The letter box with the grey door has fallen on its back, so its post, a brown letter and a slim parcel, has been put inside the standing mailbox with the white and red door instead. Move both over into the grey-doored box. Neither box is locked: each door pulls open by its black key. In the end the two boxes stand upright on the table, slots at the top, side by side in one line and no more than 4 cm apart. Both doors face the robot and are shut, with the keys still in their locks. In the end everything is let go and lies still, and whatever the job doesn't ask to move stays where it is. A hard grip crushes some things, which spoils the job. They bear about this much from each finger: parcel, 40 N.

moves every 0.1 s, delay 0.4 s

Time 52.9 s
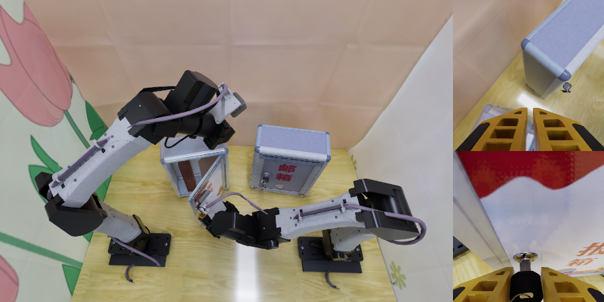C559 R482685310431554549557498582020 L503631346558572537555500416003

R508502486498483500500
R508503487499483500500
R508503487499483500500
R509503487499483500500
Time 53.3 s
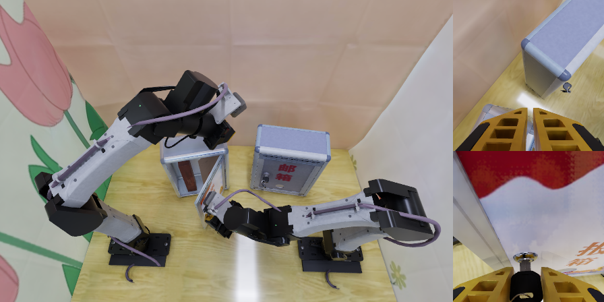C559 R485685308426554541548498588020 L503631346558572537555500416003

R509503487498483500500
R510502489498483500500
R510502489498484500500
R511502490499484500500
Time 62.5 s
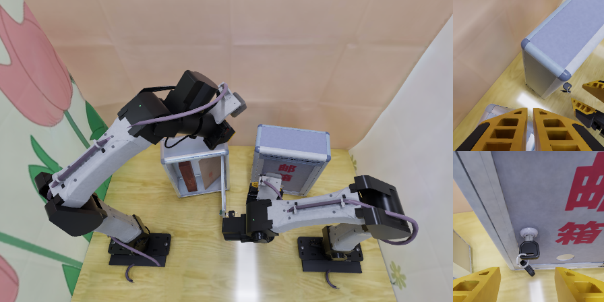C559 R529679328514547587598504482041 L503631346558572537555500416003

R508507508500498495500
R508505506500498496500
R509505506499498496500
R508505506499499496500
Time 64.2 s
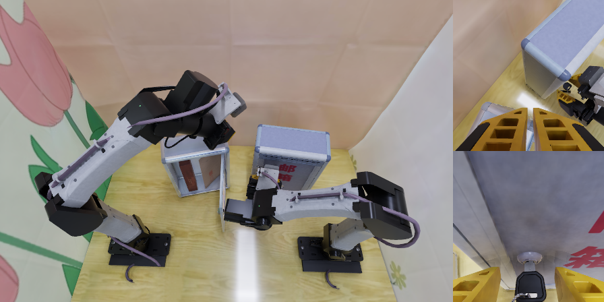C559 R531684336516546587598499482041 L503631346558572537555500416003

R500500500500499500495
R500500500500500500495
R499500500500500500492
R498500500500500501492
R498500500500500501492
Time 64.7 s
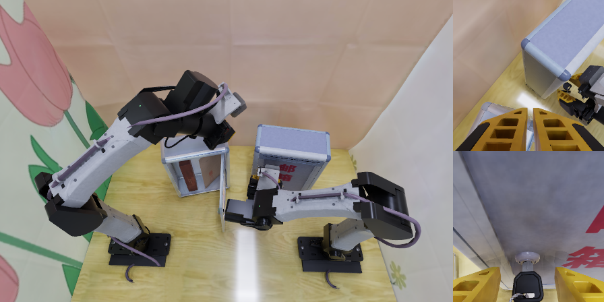C559 R531684336516546587598499482041 L503631346558572537555500416003

R499500500500500501492
R499500500500500501492
R499500500500500500492
R499500500500500500492
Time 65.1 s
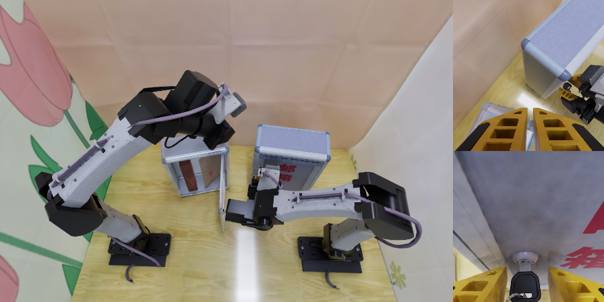C559 R531684336516546587598498482031 L503631346558572537555500416003

R499500500500500500492
R499500500500500500495
R499500500500500500495
R499500500500500500506
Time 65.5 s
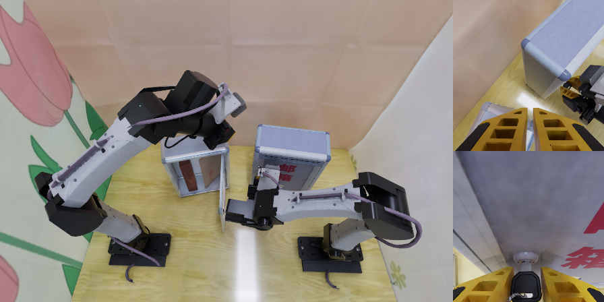C559 R531684336516546587598499482020 L503631346558572537555500416003

hold
hold
R498500499499499499500
R498500496499496499500
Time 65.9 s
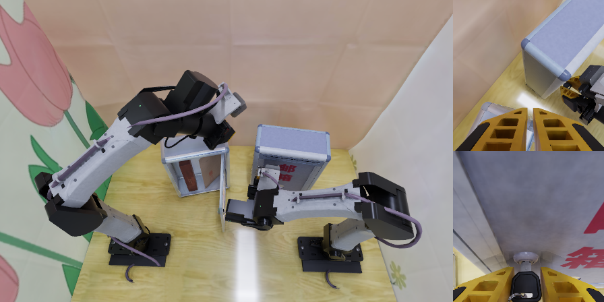C559 R531684336516546587598499482019 L503631346558572537555500416003

R497500493499493499500
R499501491499491499500
R500501487499490499500
R500501485499489498500
R500501485499489499500
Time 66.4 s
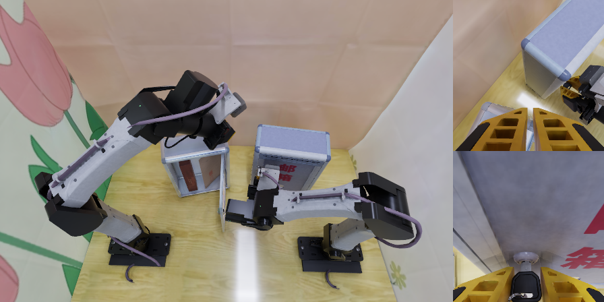C559 R531684336516546587599498483019 L503631346558572537555500416003

R501501485499488499500
R501501485499488499500
R502501485499488499500
R502501486499489499500
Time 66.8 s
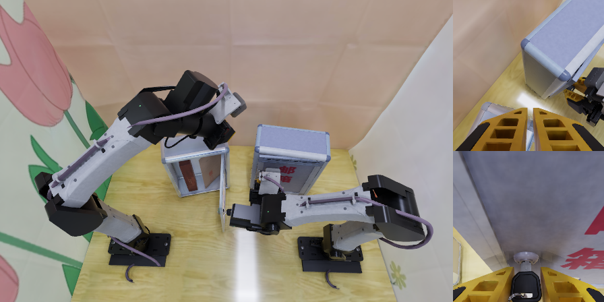C559 R531684333508546588600498492019 L503631346558572537555500416003

R503501486500489499500
R503501487500489499500
R502501491500492499500
R503501492500493499500
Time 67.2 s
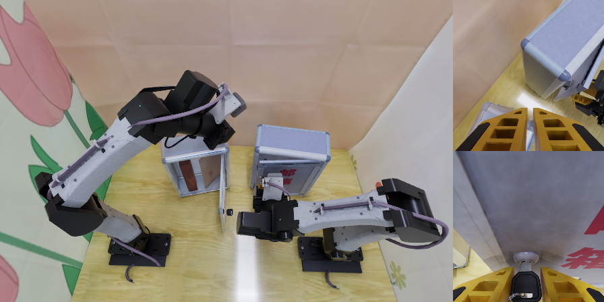C559 R531684329498547588600498503019 L503631346558572537555500416003

R503501491500493499500
R503501491500493500500
R503501491501493500500
R504501491501492500500
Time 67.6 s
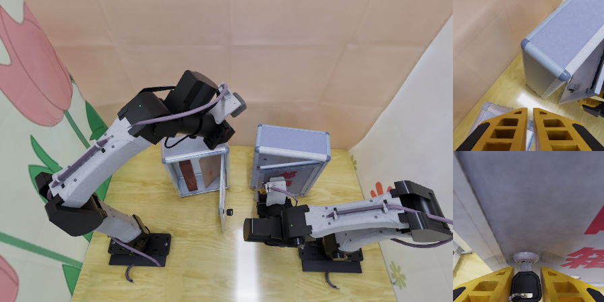C559 R532684326490547588599499512019 L503631346558572537555500416003

R504501492501493500500
R503501495501496500500
R502501498
R501501499
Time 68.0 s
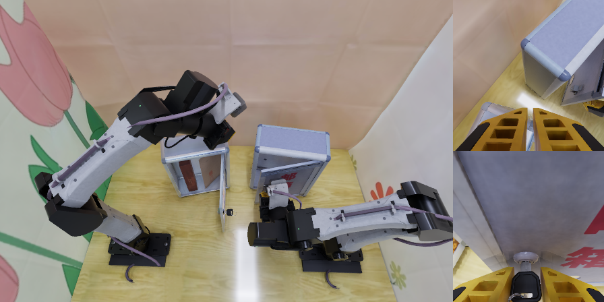C559 R532684323485547587598499518019 L503631346558572537555500416003

R501501498
R502501498
R501501499
hold
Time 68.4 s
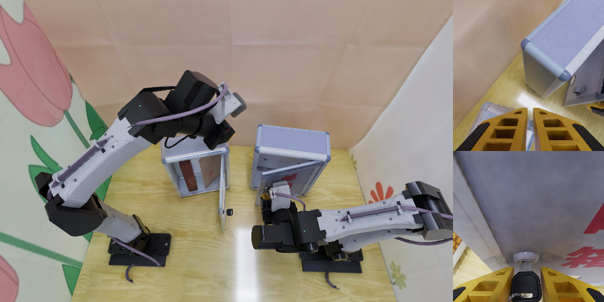C559 R533684322481547586598499521019 L503631346558572537555500416003

hold
hold
hold
R501501500500500500519
R501501500500500499519
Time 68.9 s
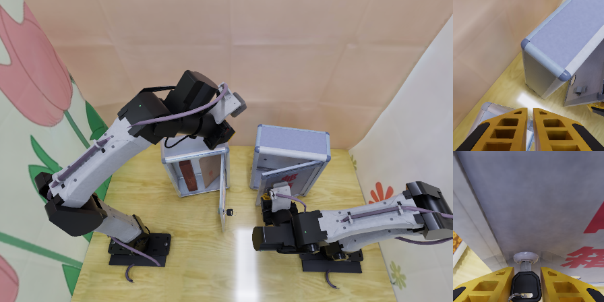C559 R533684322481546586597499522019 L503631346558572537555500416003

R500500500500500500511
hold
hold
hold
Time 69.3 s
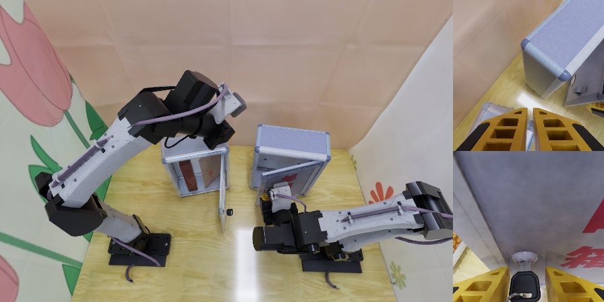C559 R533684322481546587597499522032 L503631346558572537555500416003

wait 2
R500499498
R500498497
R502491492
R502484486
R498481484495501504500
R494482485491502507500
R496482486484503504500
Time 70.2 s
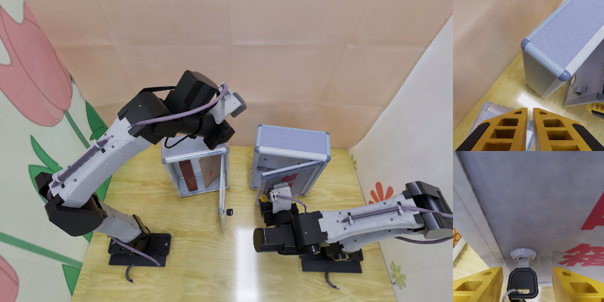C559 R534684321481546586597496524037 L503631346558572537555500416003

R498482483478502499500
R498477483474502498500
R499475485472502497500
R502472490470501497500 L503502495
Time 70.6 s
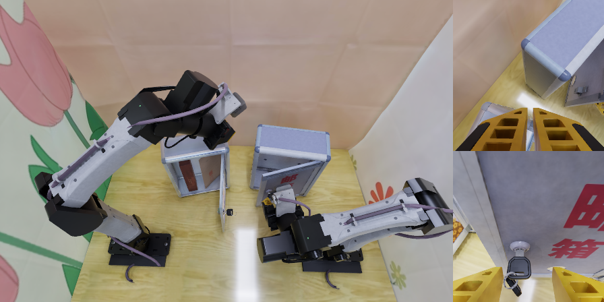C559 R536679317482549585597492525037 L503631346558572537555500416003

R503471492470499496500 L506505491
R506471496470496497496 L514511483
R507471499470494498500 L520514474500500499500
R504482497477493499500 L514510480
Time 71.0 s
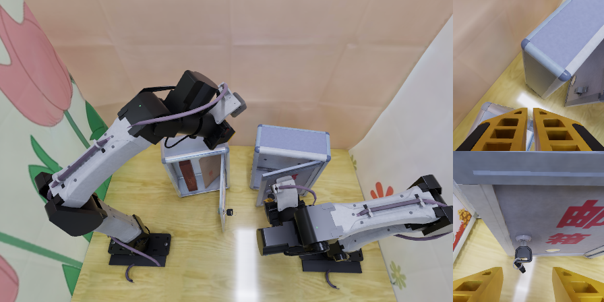C559 R536670313486567573597495524037 L503631346558572537555500416003

R509483498478490501492 L513513484500498498500
R517482501477488503495 L516515486501497498500
R515480502481489505495 L515516485
R518485497487485509492 L514519491
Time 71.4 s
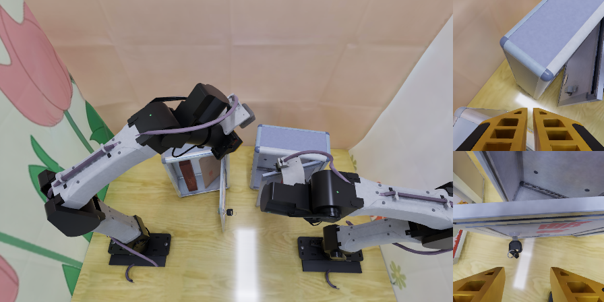C559 R539660315490583555598498521034 L508635341559573535552500414003

R524492495492484511495 L515522497500496500500
R531494495495484512492 L517526498500497501500
R526506496504483509492 L518533499499497502500
R518517499511482506492 L520539501498497503500
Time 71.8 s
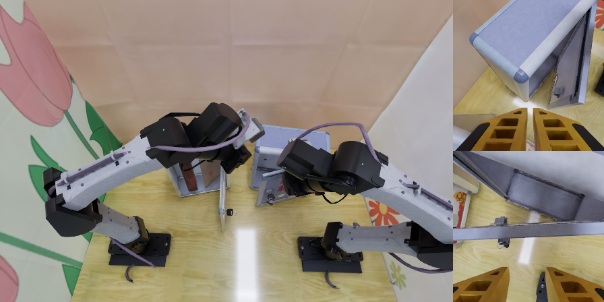C559 R546654319487592537597504524025 L514640334560572535551499414003

R511521503515484503494 L517539501498498504500
R510518506516488500495 L514535500498498504500
R507512507514491499500 L509523495499499502500
R507511508511494498500 L507513489500501500500
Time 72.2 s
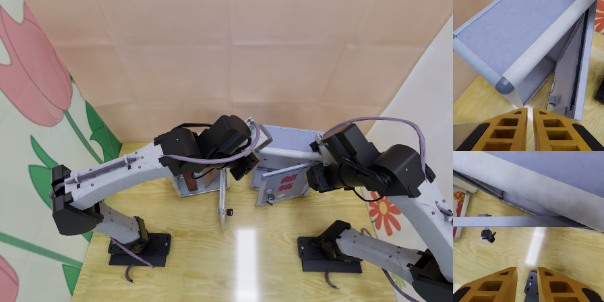C559 R558652321478590537596513527014 L519645333562570536552499414003

R505507506509495499500 L506507486501502500500
R504504504507496499500 L505504485501502499500
R500502502504496500500 L506502483501503498500
R498501501502497501500 L507501480501503497500
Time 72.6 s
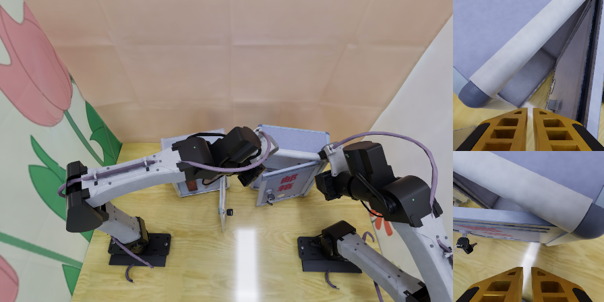C559 R565658324474580554593506537005 L524655333560572536552499414003

R496501501501497502500 L511498474502506496500
R496500500500498503500 L514497469503507494500
R495500500499498503500 L518497468503509493500
R495500499499498504500 L519498469503510493500
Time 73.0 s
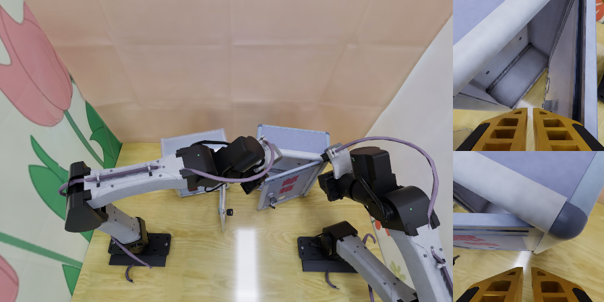C559 R568660325476576561593499538005 L527658328561571534548500412003

R495500499499498504500 L522498471503510494500
R495500499499498503500 L524500472503511495500
R495500499 L528504475503512495500
R497500500 L530510478502513497500
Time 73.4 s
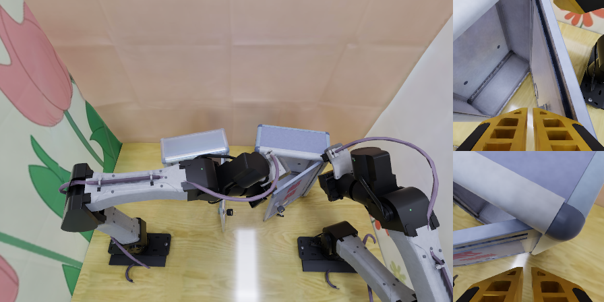C559 R568660326476575561592498538005 L533657318569566530540499408003

L529513481502513498500
L529512482502514498500
L525508485501512498500
L520507487501511498500
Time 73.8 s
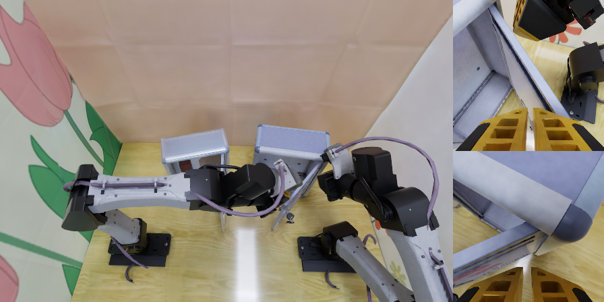C559 R567660326474575561592500540005 L540654312578558526532499405003

L516504488500509499500
L512502490500507499500
L508499492500505499500
L506497493500503499500
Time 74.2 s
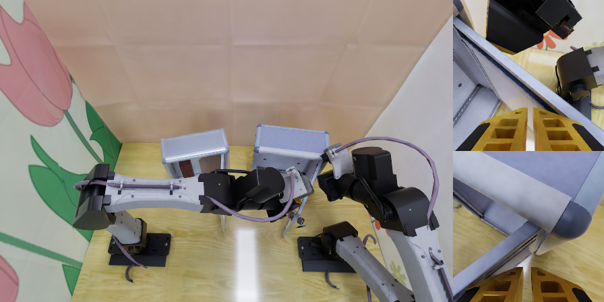C559 R567660326474575561592500540005 L548657308582554519522500402003

R501501505 L497489493499500500500
R503501510 L489481494499496500500
R503501513 L479470496499492500500
R503501512 L472454500499488497500
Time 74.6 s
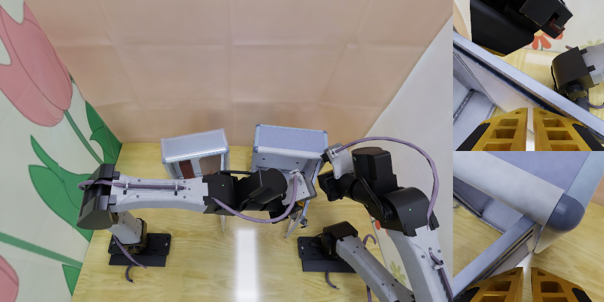C559 R567660326474575561592500539005 L550658307583553516519501402003

R503500511500497499500 L469446503499485495500
R502499511501497499500 L467448505499484494500
R502499512501497499500 L466456506499483495500
R502498512501497499500 L464461507500482496500
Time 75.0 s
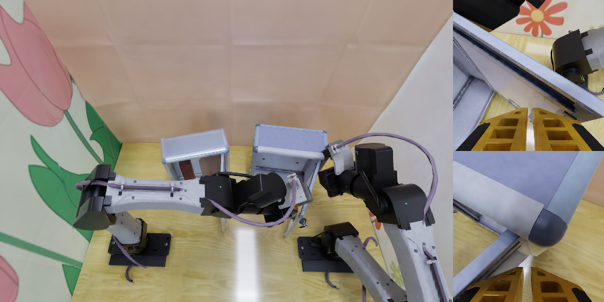C559 R568660329474575561593502537005 L544659305578560517521501402003

R502499509 L474468506500486495500
R502498509 L473469507500486495500
R503496511 L467472508499485497500
R504496513 L461472507499484497500
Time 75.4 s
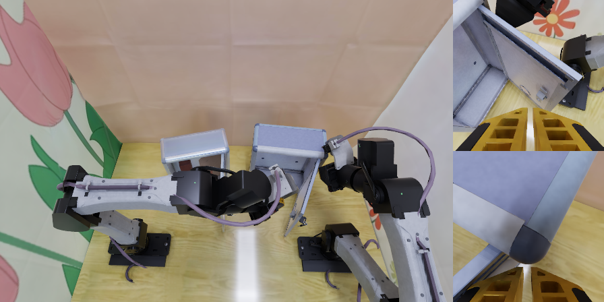C559 R569660332474575560592502538005 L533648306574561527534501406003

R503496510 L471471506500487494500
R502495510 L470475507500486494500
R503493511503499499500 L464482508500485496500
R503493514503499499500 L458485508499483497500
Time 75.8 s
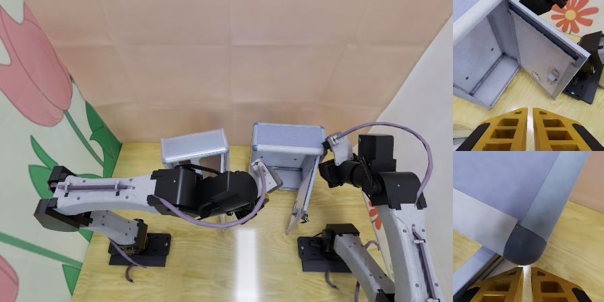C559 R570661335473576559592502539005 L522643307568563536545503411003

R503493511 L469484508500486495500
R502492509503499499500 L470492508499485495500
R502491507503500499500 L467502508499485498500
R502491508503500499500 L460510509499483500500
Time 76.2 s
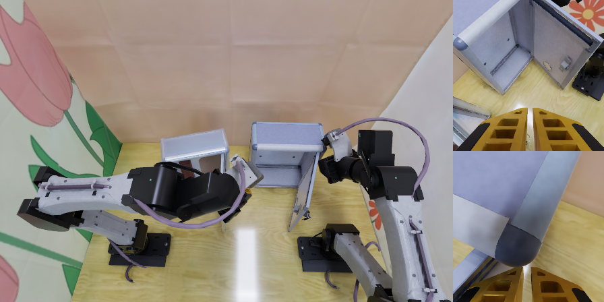C559 R571662338473576559592503539005 L511639308563564544556503417003

R502491507503500499500 L470508508500486499500
R502490505503500499500 L476516507500486498500
R502490504504500499500 L478524507500486500500
R502489504504500499500 L477529506499486501500
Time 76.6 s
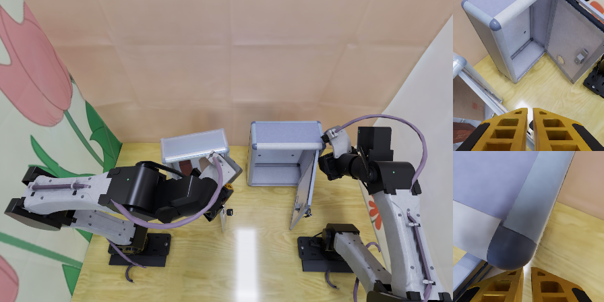C559 R571662341473576558592503540005 L500639310557564551566502425003

R502490504504500499500 L485517506500490500500
R502490503504500499500 L491514504500491498500
R503490502503500499500 L494515504501492499500
R502491501503500499500 L495518503501493499500
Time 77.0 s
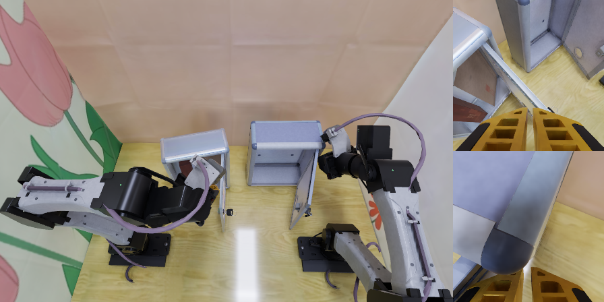C559 R571663341472577558592503540005 L491645311550566557574502433003

R502494500 L497515503501494499500
R502498498 L498510503501495498500
R502498498 L499505503502496498500
R502498496 L500504502502497498500
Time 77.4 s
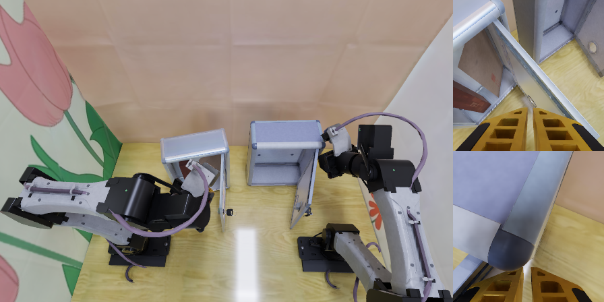C559 R571661342472576559592502540005 L488651312544567559579502439003

R502498493 L501504502502497499500
R503499490 L501506502502497499500
R503500488 L502506502502497499500
R502500489 L501506502502497500500
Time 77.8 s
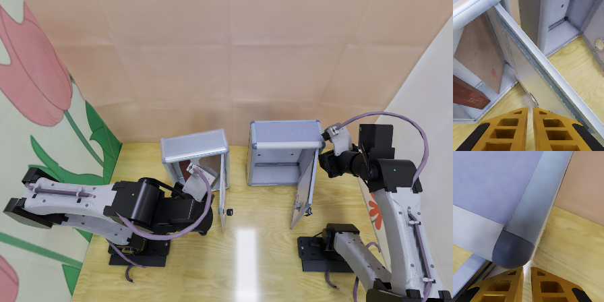C559 R571660342472575560591502540005 L488655312542568560581501442003

R501501492 L501504502502498500500
R501502494 L501503502502498500500
R501503495 L501502502
R501503495 L500502502502498500500
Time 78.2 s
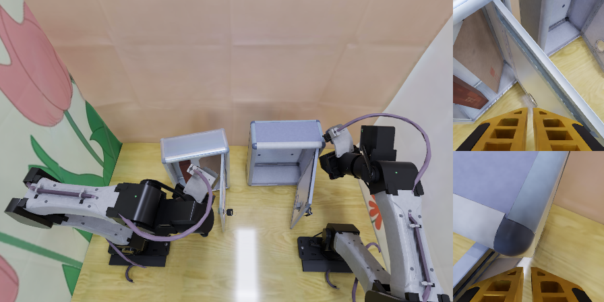C559 R571660340473575560592501540005 L488656313542567561582500443003

R501501496 L500502502
R501501497
hold
hold
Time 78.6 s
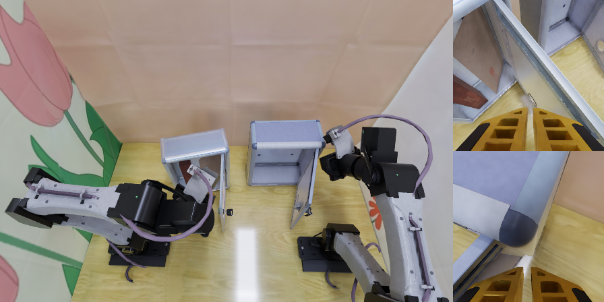C559 R572660340473575560592501540005 L488657313542567561583500443003

hold
hold
hold
R501488492499503499500 L504500499
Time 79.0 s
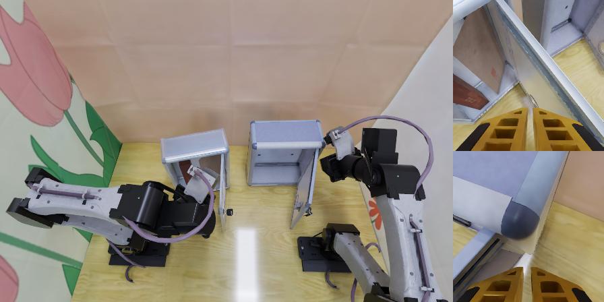C559 R572660339473576560592501540005 L488657313541566563583501445003

R502475484498506499500 L508500499
R503473489501506498500 L508500499
R501469489501508498507 L508498499
R499469484497509498507 L509495500
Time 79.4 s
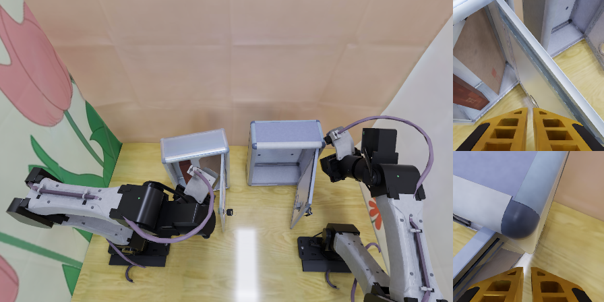C559 R572660338473576559592502540005 L488657313541566563583501445003

R499468485497510498500 L509494500
R492475489495513498526 L511493500
R484483489492515498526 L513491500
R482496496493517498525 L515490500
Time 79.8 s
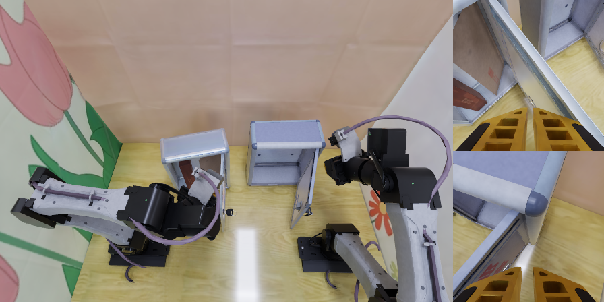C559 R571651331476577559593501537009 L491659313540566563583502445003

R485506504496521498513 L514489500
R490509507499520498506 L511489500
R491507507501517498500 L509489500
R497505507502513498500 L506489500
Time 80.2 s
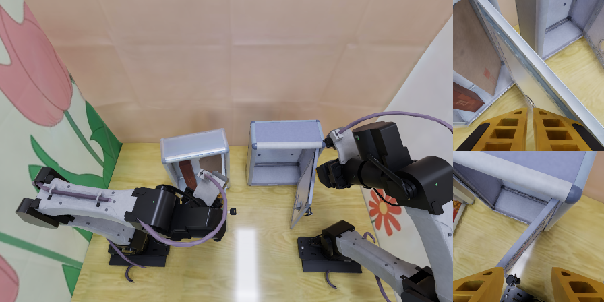C559 R564644323476583551592502539040 L493660312539567563583503445003

R500504507502510498500 L503489500500500497500
R503505506502507498500 L493489502503497496506
R502507504502504497500 L484489504505494495506
R501515504501503497500 L472494510509489493514
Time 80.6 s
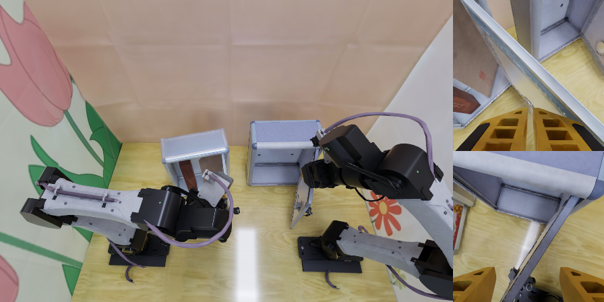C559 R558645323483585550596503528049 L496660312539567563583503445003

R501521504502502497500 L463500517513485493511
R501526503502502497500 L462507523515482493516
R502526502502502498500 L465510526517480492511
R504520502502502498500 L468512527518479492515
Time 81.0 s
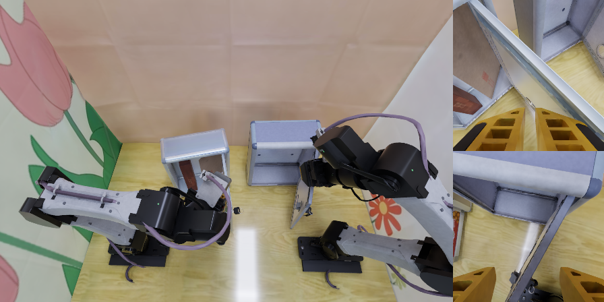C559 R558646324485585551597503523049 L493659312539564566585503447010

R507515502502502498500 L469512528518479491511
R510509503502501498500 L472511527518480491507
R513505502 L474510527517481492500
R514504502 L479507524516483492500
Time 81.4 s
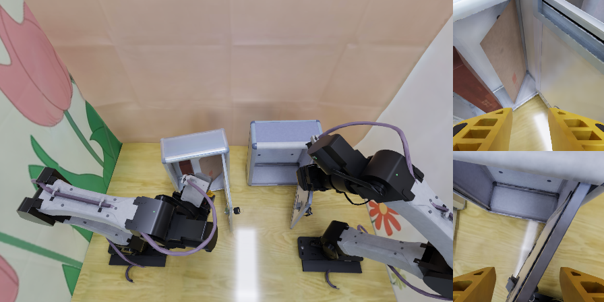C559 R558654324487585550597502523049 L483664319529552581592506462031

R514505501 L482504522514485492500
R513506500500499497500 L487500517511489493500
R513506500500498497500 L490498514509491495500
R510506500499498497500 L494496509506494497500
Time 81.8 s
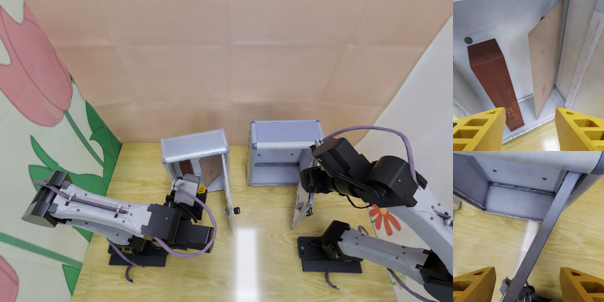C559 R560655324487585551598502521049 L475670325517537591597507479040

R507507500499497497500 L496497506504496498500
R503506500499497497500 L496497504502498498500
R501506500499498497500 L496498504
R498499500 L496498504
